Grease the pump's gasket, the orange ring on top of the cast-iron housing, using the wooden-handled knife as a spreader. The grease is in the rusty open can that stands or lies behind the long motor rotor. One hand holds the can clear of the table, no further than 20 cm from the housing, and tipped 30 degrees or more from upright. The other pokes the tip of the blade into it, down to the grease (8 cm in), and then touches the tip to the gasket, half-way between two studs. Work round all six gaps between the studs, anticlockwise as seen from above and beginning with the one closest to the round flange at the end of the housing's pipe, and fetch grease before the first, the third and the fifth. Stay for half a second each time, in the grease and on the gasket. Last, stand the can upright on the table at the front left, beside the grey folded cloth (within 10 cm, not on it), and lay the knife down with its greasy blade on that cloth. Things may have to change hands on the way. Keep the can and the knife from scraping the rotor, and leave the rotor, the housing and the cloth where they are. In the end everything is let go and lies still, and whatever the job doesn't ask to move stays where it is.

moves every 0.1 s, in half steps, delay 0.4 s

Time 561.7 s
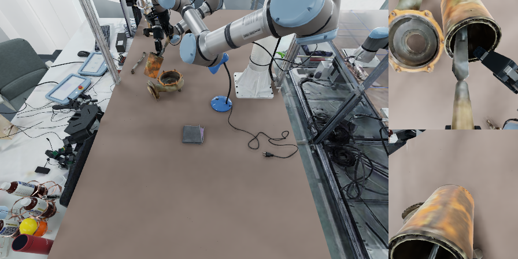C555 R431711558498572430505570572017 L455675562516598509440502580030

L641450483
L638502425
L630544384
L626568360
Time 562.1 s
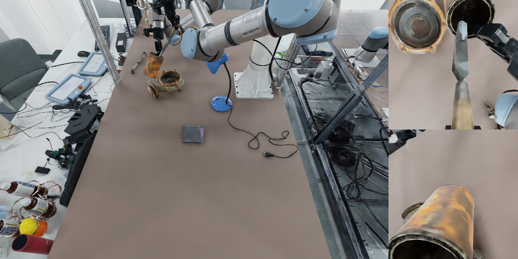C555 R431711558498572430505570572017 L468662571516598509440502580030

L620578346
L616586345
L612592347
L588598383
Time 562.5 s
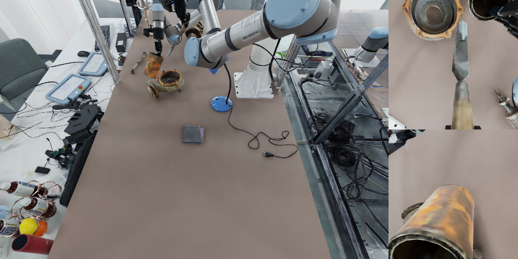C555 R431711558498572430506570572017 L483663562516598509441502580030

L565602418
L542586452
L526570478
L515544491
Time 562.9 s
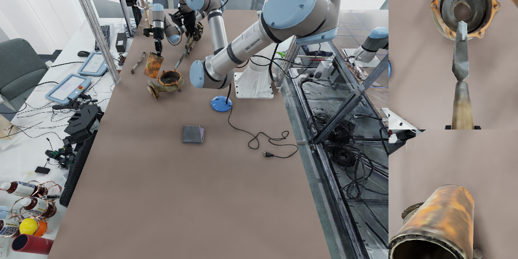C555 R431711558498572430506570572017 L496674543516598509440502580030

L510526499
L508512501
L506504503
L506502503
